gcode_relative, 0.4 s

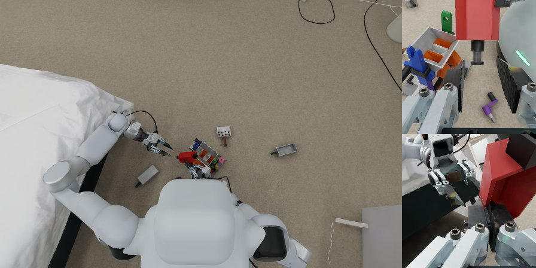R 331 70 325, 68 72 12, 69 -58 -42, 3. L 375 145 308, -33 -82 -48, -94 31 11, 34. Camera 43 -14 1495, 34 0 -94, 1 -100 0

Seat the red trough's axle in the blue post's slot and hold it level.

T1 G91 G1 X0.0 Y0.0 Z0.0 A0.0 B0.0 C0.0 S0.0
T2 G91 G1 X0.5 Y1.4 Z2.2 A0.0 B0.0 C0.0 S34.7
